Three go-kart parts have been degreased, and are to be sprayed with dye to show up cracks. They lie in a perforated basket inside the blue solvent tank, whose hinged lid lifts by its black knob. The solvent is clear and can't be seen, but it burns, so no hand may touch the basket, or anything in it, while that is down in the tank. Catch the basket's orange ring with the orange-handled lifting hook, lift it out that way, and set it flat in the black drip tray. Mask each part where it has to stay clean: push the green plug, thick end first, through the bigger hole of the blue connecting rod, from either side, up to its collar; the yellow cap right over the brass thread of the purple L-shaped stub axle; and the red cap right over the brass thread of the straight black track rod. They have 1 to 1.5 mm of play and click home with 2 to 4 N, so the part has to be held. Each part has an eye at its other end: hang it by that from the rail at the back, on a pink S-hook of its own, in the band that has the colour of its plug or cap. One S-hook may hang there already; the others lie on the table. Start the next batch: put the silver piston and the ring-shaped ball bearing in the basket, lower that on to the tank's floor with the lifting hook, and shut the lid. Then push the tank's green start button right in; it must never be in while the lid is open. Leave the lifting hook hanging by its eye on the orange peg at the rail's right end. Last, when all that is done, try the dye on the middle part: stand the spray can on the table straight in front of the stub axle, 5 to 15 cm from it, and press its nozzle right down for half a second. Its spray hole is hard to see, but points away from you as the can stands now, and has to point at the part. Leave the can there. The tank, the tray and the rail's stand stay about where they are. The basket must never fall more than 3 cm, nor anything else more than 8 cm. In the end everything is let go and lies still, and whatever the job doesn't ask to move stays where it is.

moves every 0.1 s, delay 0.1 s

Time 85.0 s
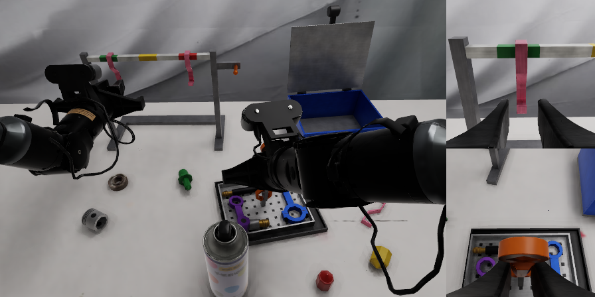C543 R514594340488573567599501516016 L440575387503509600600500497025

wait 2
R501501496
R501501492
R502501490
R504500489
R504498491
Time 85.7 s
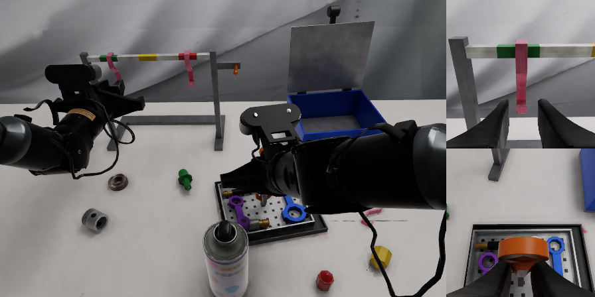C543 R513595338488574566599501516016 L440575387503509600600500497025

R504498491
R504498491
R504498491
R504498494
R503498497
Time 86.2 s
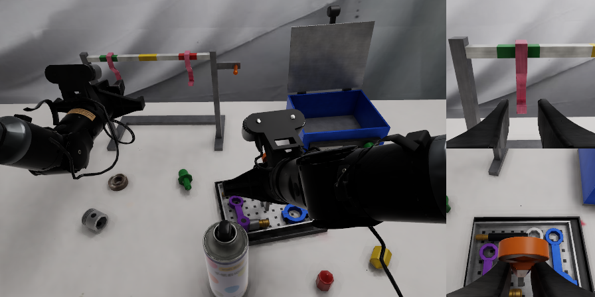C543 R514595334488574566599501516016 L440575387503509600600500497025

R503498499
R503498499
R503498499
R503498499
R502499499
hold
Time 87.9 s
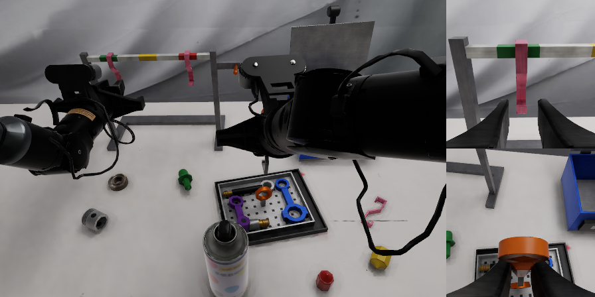C543 R513578345495572569600501505016 L440575387503509600600500497025

R485504542499506500490
R484506541499505501490
R483508541499505501490
R484509539499504501490
R486509534499503500490
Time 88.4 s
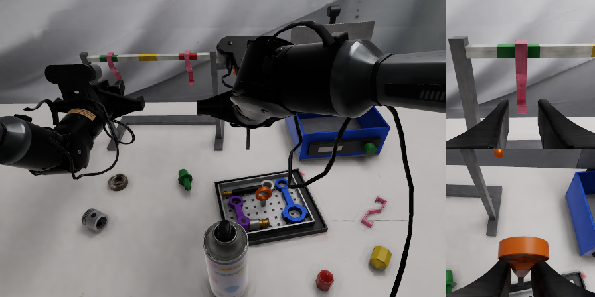C543 R507580360500573569600501498016 L440575387503509600600500497025

R490507525
R493506521500502501490
R494504519
R495504519
R496503516
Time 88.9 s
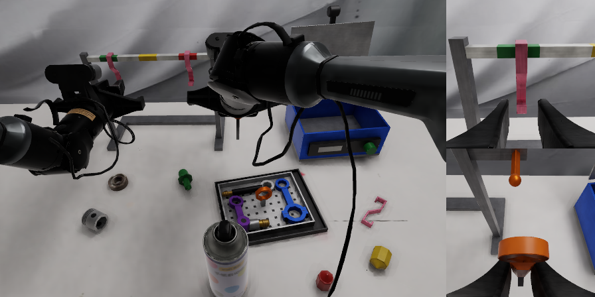C543 R503582370503573569600501495016 L440575387503509600600500497025

R497502514
R498502512
R499502512
R499502512
R500501512
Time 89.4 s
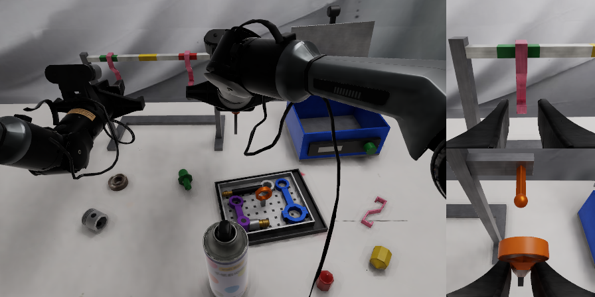C543 R503583374503573569600501495016 L440575387503509600600500497025

R499501508
R499501505
R499501503
R498501503
R498501503
R498501503
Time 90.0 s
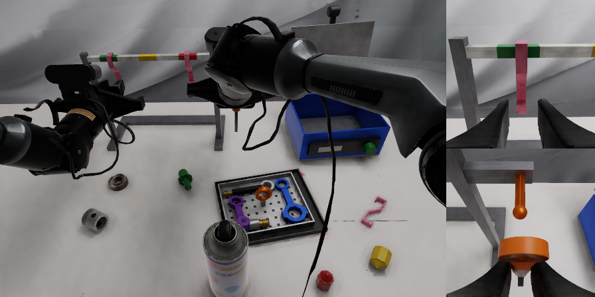C543 R503583376503573569600501495016 L440575387503509600600500497025

R499502503
R500501502
hold
R498499501
R498499501
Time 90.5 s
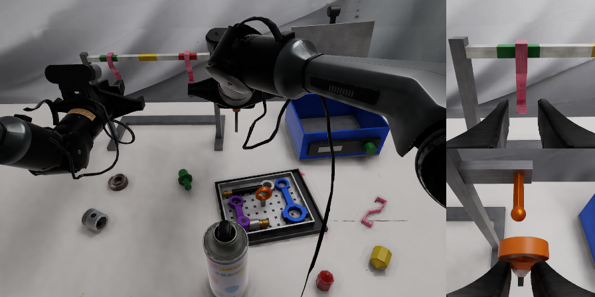C543 R503584377503573568600501495016 L440575387503509600600500497025

R498499501
hold
hold
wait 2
R500500502
R500500504
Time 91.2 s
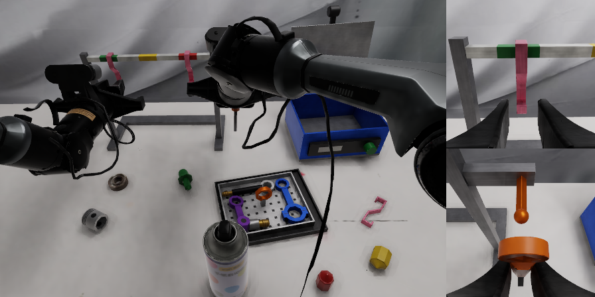C543 R503583377502573568600502495016 L440575387503509600600500497025

R500500505
R501501506
R502501504
R502501501
R502501500
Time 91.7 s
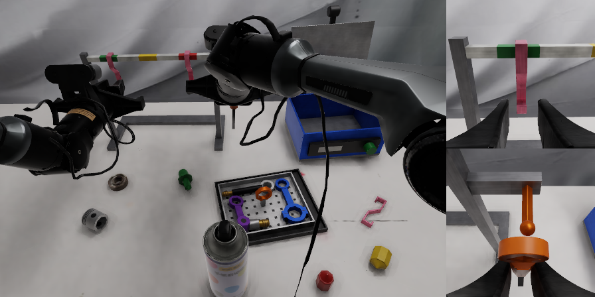C543 R502583379501573569600502496016 L440575387503509600600500497025

R502501499
R502501499
R503501499
R502501499
R502501499
R502500499
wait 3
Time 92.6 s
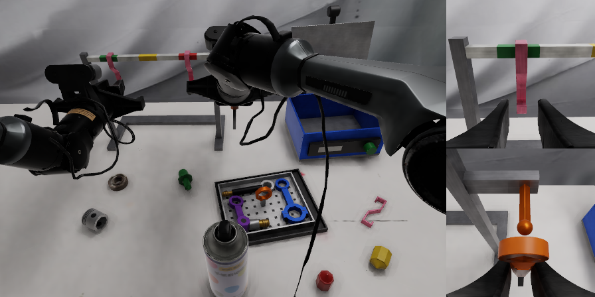C543 R502584379502573568600502495016 L440575387503509600600500497025

hold
R501500503
R501499506
R501499507
R501500508
R500501508
R500501507
R500501504
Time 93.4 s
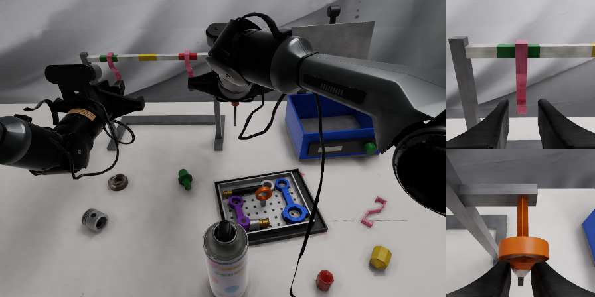C543 R503583382502573568600502495016 L440575387503509600600500497025

R500500502
hold
hold
hold
hold
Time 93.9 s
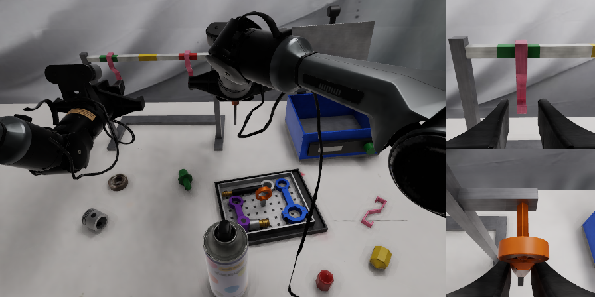C543 R503583382502573568600502495016 L440575387503509600600500497025

R500500504
R500500507
R501500507
R501500507
R501500507
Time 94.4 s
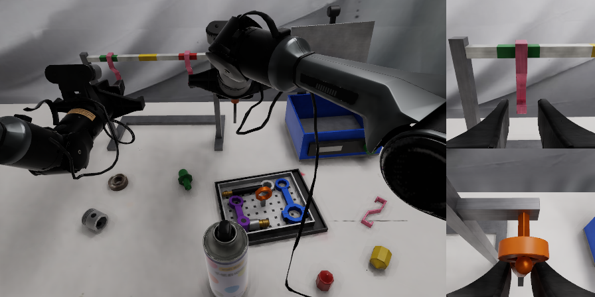C543 R503583384502573568600502495016 L440575387503509600600500497025

R500500505
R500502505
R500502505
R500502504
R500501502
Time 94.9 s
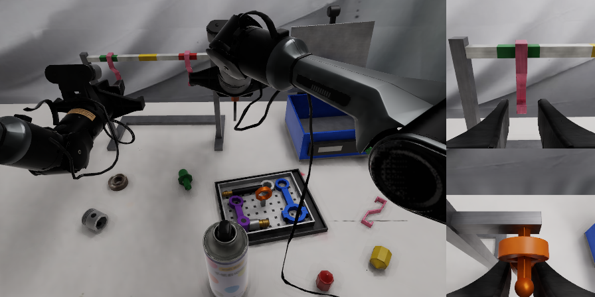C543 R503584387502573568600502495016 L440575387503509600600500497025

hold
hold
R500499500500501500522
R500500500500501500522
R500500500500500500515
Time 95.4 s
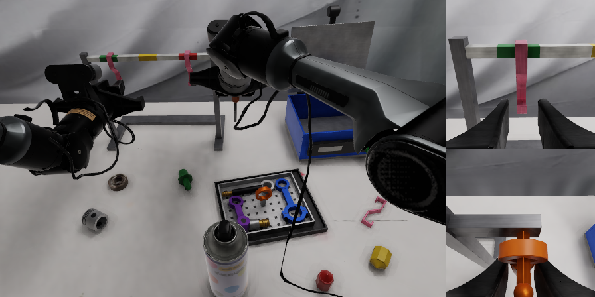C543 R503584387502573568600502495028 L440575387503509600600500497025

hold
hold
hold
hold
hold
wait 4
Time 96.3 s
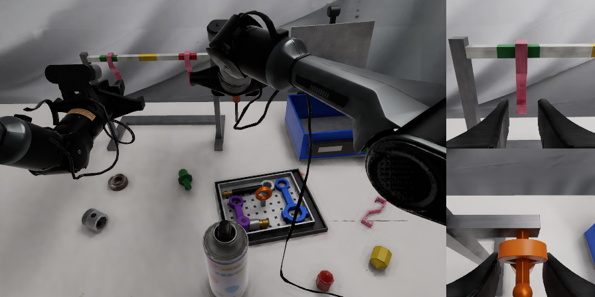C543 R503584387502573568600502495036 L440575387503509600600500497025

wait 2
R498492493
R497485485
R502481476499501500500
R506478470499503501500
R517490469497507501500
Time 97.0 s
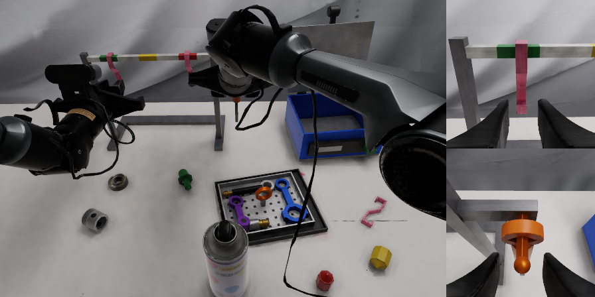C543 R503582382502574567600502495036 L440575387503509600600500497025

R527503471495510502500
R531512474494511502500
R531514474494511502500
R532513475494511503500
R531512476495510503500
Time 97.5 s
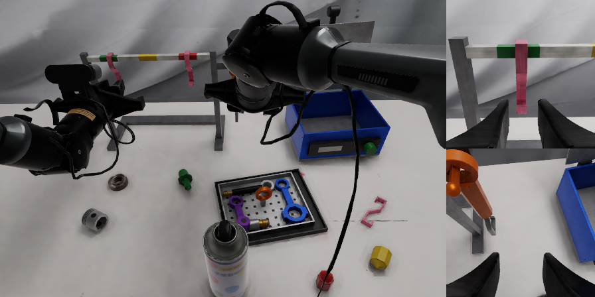C543 R513585369508580559598503483036 L440575387503509600600500497025

R531512476495510503500
R531513475494511503500
R530513474494511504500
R530514473494511504500
R530514473494511504500
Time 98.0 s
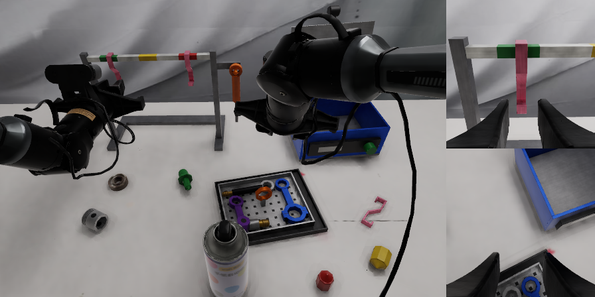C543 R527592357514586549595503468036 L440575387503509600600500497025

R529514473494511504500
R529515473493512504500
R529515473493512504500
R529515473493511504500
R529515473494511504500
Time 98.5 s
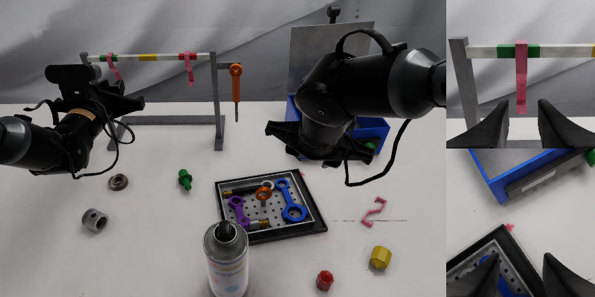C543 R540599346517591538589503454036 L440575387503509600600500497025

R529516472494511504500
R529516473494512503500
R527514474494511503500
R524512477494510503500
R520510481495508503500
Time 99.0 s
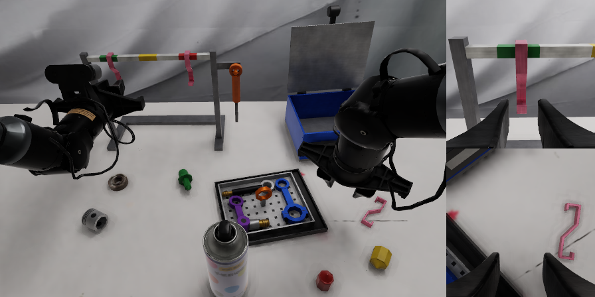C543 R550605336518594528582501443036 L440575387503509600600500497025

R516508485496507502500
R513506487497505502500
R508503492498503501500
R507502493499503501500
R506502494499502501500
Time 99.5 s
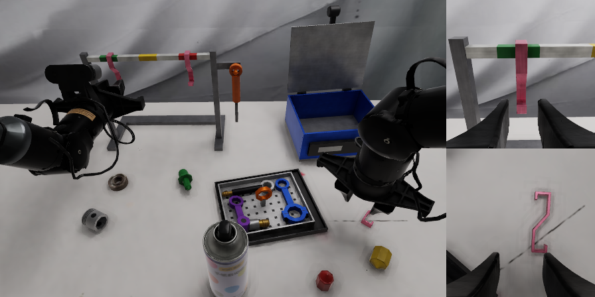C543 R556608331518596523577500436036 L440575387503509600600500497025

R507503493498503501500
R507503493498503501500
R507503493498503501500
R507503493498502500500
R505502494
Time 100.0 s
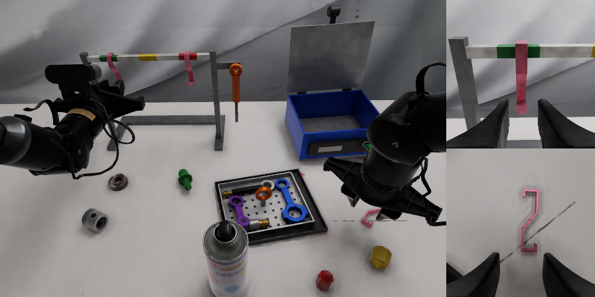C543 R559610328518596520575500434036 L440575387503509600600500497025

R503500496
R502499498
R502499499
R502499499
R501499499
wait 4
R502508499
R503515500500501501500
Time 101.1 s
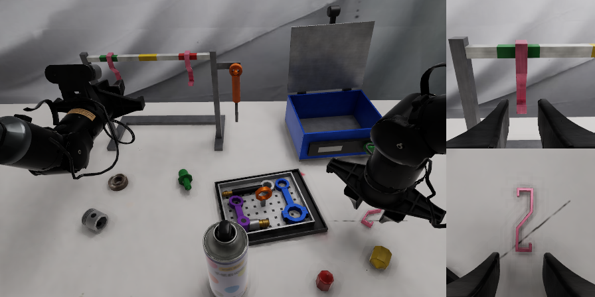C543 R559610328518596519575500433036 L440575387503509600600500497025

R503515500
R503516502
R502515503
R502514504
R502511503
